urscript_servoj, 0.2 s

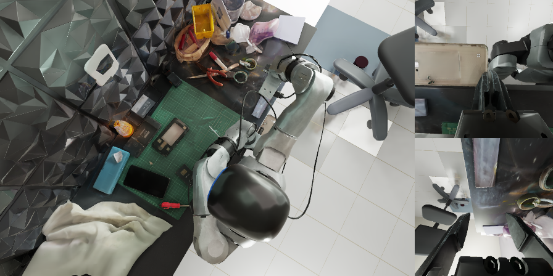R joints -15 -124 73 -4 6 -12 26, 87 -443 73, -2 -34 -94, 100 1 -2, 59. L joints -107 -37 -111 41 -47 -3 -58, 18 -186 -2, -41 0 -91, -2 100 1, 1. Camera 96 21 921, 10 -16 -98, -86 -52 0
servoj([-0.2650, -2.1671, 1.2736, -0.0767, 0.0995, -0.2038, 0.4560]) # right
rq_move(71) # right
servoj([-1.8650, -0.6449, -1.9433, 0.7090, -0.8254, -0.0443, -1.0101]) # left
rq_move(253) # left

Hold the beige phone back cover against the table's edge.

servoj([-0.2687, -2.1713, 1.2721, -0.0628, 0.1130, -0.2087, 0.4604]) # right
rq_move(67) # right
rq_move(255) # left
